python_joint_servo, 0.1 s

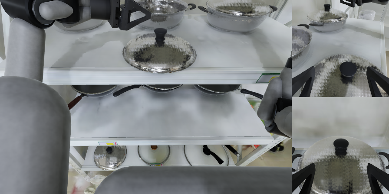R joints -33 14 25 -122 14 76 -14, 650 -322 166, 98 0 -18, 0 -100 0, 75. L joints -20 32 18 -139 49 63 -49, 508 74 125, 38 -91 -19, -92 -39 -1, 76. Torso joints 702. Base. Camera 63 60 244, 70 0 -72, 0 -100 0
right.servo_j([-0.570, 0.239, 0.434, -2.136, 0.252, 1.321, -0.243])
right.gripper.move(0.075)
left.servo_j([-0.354, 0.564, 0.311, -2.426, 0.847, 1.107, -0.850])
left.gripper.move(0.076)
torso.move(0.702)
base.move(0.000, 0.000, 0.000)

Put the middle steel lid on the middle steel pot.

right.servo_j([-0.569, 0.258, 0.434, -2.135, 0.317, 1.321, -0.195])
right.gripper.move(0.077)
left.servo_j([-0.354, 0.566, 0.299, -2.428, 0.849, 1.094, -0.867])
left.gripper.move(0.077)
base.move(0.000, 0.000, 0.001)
